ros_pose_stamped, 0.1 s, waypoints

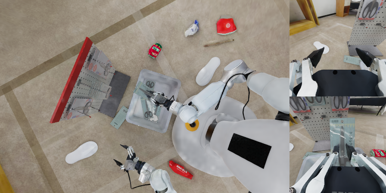R 476 -81 279, 90 -12 -41, -14 -99 -1, 19. L 505 324 309, 90 0 -43, 0 -100 0, 95. Camera 465 -18 1184, 1 -4 -100, -93 -37 0
right_pose: {position: {x: 0.4758, y: -0.0808, z: 0.2785}, orientation: {x: 0.839, y: -0.062, z: 0.540, w: 0.033}}
right_gripper: {position: 0.0186}
left_pose: {position: {x: 0.5045, y: 0.3236, z: 0.3090}, orientation: {x: -0.844, y: 0.001, z: -0.536, w: 0.001}}
left_gripper: {position: 0.0948}

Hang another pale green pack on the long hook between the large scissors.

right_pose: {position: {x: 0.4937, y: -0.0422, z: 0.3509}, orientation: {x: 0.753, y: -0.042, z: 0.656, w: 0.022}}
right_gripper: {position: 0.0056}
left_pose: {position: {x: 0.5041, y: 0.3229, z: 0.3090}, orientation: {x: -0.844, y: 0.000, z: -0.536, w: 0.001}}
left_gripper: {position: 0.0951}
